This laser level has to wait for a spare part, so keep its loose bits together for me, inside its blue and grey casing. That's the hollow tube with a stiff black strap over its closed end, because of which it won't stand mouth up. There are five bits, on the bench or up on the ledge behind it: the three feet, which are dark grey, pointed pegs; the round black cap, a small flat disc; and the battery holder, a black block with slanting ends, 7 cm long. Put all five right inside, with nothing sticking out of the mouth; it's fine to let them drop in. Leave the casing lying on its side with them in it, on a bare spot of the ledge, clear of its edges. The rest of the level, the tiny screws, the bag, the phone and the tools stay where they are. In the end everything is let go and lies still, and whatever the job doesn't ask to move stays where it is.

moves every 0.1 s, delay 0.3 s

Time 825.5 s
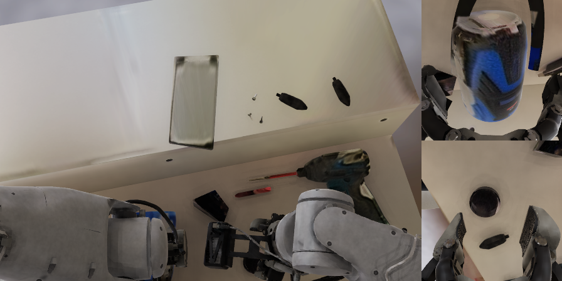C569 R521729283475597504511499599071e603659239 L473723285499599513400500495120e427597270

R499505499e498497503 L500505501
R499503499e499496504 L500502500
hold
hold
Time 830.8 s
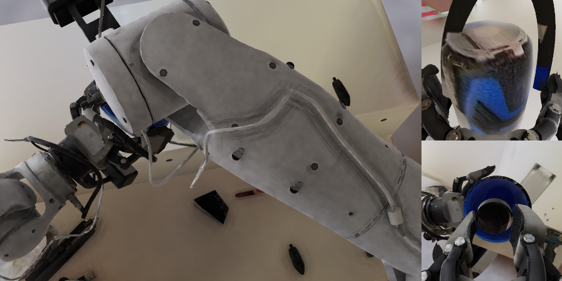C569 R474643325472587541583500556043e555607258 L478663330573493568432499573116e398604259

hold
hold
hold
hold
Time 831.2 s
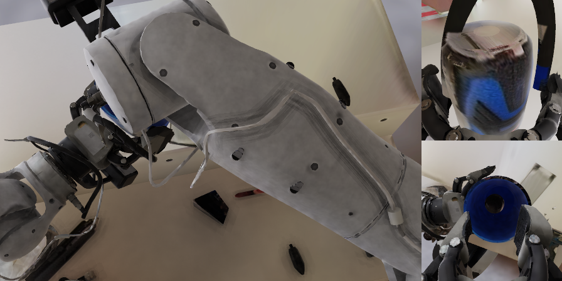C569 R474643325472587541583500556055e555607258 L478663330573493568432499573116e398604259

R503494502
R507488503500498500500
R525486508499496499500
R542488513498494499500
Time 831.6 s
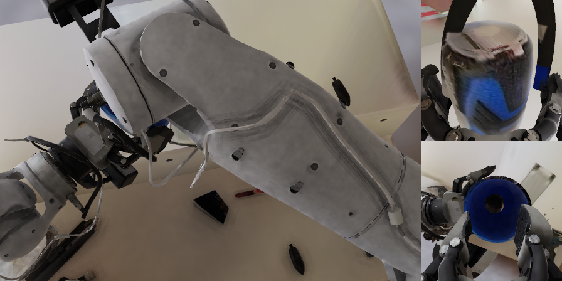C569 R474643325472587541583500556055e555607258 L478663330573493568432499573116e398604259

R555498517497493498500e536495499
R559508517497492498500e538499498
R561520517498492497500
R559527514497491497500
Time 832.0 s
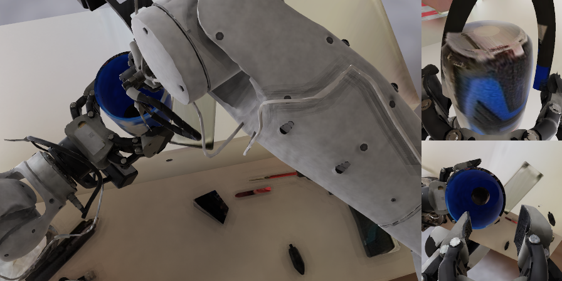C569 R485639328470588536578500563055e562606258 L478663330573493568432499573116e398604259

R554536511496490497500
R552539511496490497500
R550544511496491497500
R547547510497491497500e518514498
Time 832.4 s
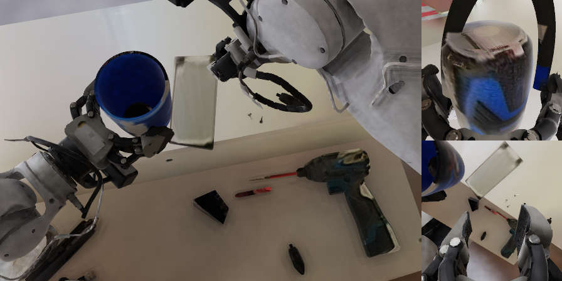C569 R508646334469591529567499574055e576609257 L478663330573493568432499573116e398604259

R542550508498492497500e515514498
R540551508498494497500
R529548506498495498500
R521543505498496498500
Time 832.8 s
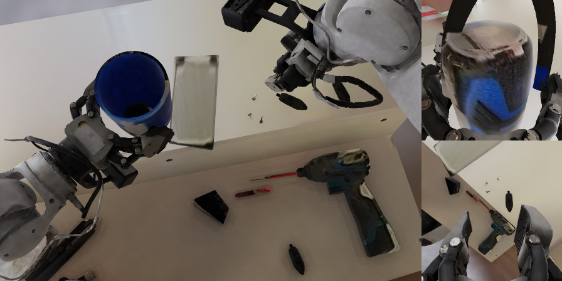C569 R527663338469593521555500584055e584615256 L478663330573493568432499573116e398604259

R509530503499498499500
R503520502499499499500
R500510500
R500504500
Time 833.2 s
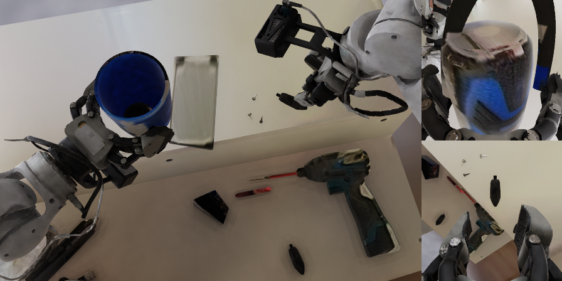C569 R537680340470594517548499588055e586622256 L478663330573493568432499573116e398604259

hold
hold
R498508501500500500488
R495515502500501500488
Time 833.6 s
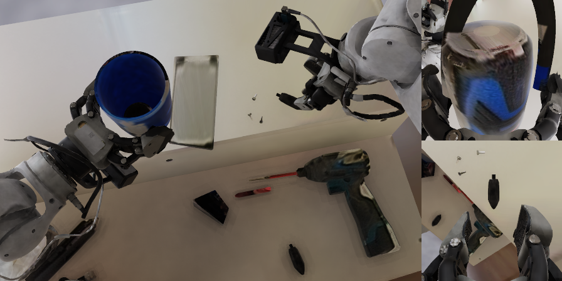C569 R538683340470594516547500588055e585624257 L478663330573493568432499573116e398604259

R492525503499501500492
R491530504
R492527503
R494521502
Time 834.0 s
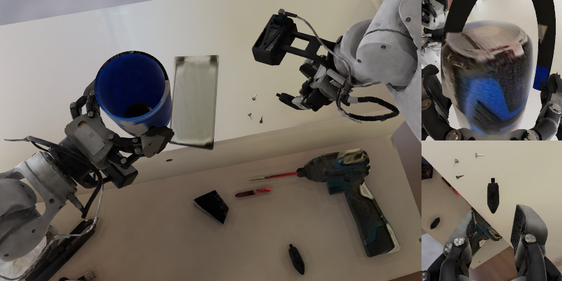C569 R537686341470594517548499588045e585625257 L478663330573493568432499573116e398604259

R497513502
R498509501
R499505500
R499503499
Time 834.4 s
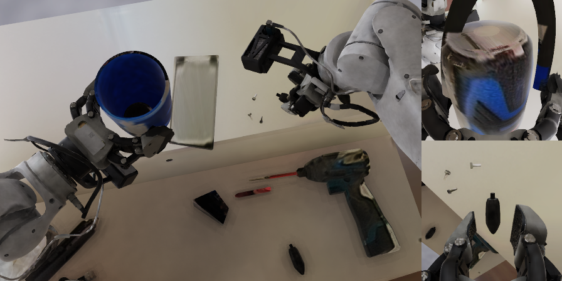C569 R533696343470594516548500588044e580629259 L478663330573493568432499573116e398604259

hold
hold
hold
hold
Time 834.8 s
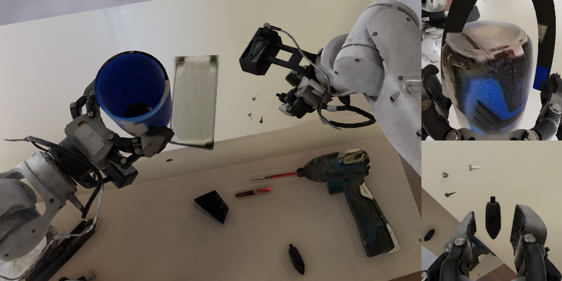C569 R533697343470594516548500588044e579630259 L478663330573493568432499573116e398604259

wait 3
R500500500500500500462
R500500500500500500462
R500500500500500500474
R500500500500500500488
R500500500500500500488
R500500500500500500488
